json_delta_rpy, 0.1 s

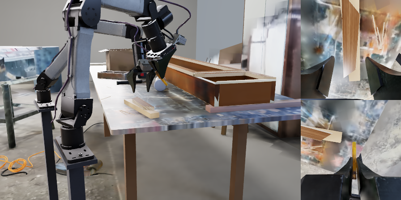R 369 -179 184, 47 9 -88, 15 -99 -2, 7. L 375 15 95, -5 -36 -93, -99 10 1, 62. Camera -151 -1103 331, 44 87 -23, 89 -46 -1

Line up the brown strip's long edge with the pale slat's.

{"right": {"grip": 0.00}, "left": {"position": {"x": 2.3, "y": -1.6, "z": -2.4}, "rotation": {"roll": -0.6, "pitch": -0.4, "yaw": 0.0}, "grip": 0.72}}
